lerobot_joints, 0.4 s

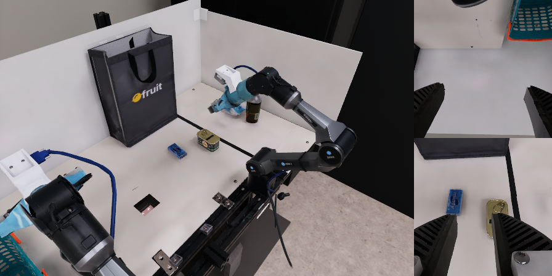R joints -3 36 -51 1 63 1, 203 -289 255, 73 -1 -69, -2 -100 -1, 32. L joints 0 42 -67 -1 70 2, 210 289 320, 76 -3 -65, 2 100 -1, 96. Camera -284 332 804, 49 -57 -66, -76 -65 0
{"right_j1.pos": -2.9, "right_j2.pos": 36.3, "right_j3.pos": -51.0, "right_j4.pos": 0.8, "right_j5.pos": 62.7, "right_j6.pos": 1.0, "right_grip.pos": 33, "left_j1.pos": -0.4, "left_j2.pos": 42.3, "left_j3.pos": -67.0, "left_j4.pos": -1.4, "left_j5.pos": 69.9, "left_j6.pos": 1.5, "left_grip.pos": 100}

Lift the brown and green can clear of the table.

{"right_j1.pos": -11.0, "right_j2.pos": 33.5, "right_j3.pos": -28.5, "right_j4.pos": 1.4, "right_j5.pos": 46.8, "right_j6.pos": -0.6, "right_grip.pos": 31, "left_j1.pos": -0.4, "left_j2.pos": 42.3, "left_j3.pos": -67.0, "left_j4.pos": -1.4, "left_j5.pos": 69.9, "left_j6.pos": 1.5, "left_grip.pos": 100}
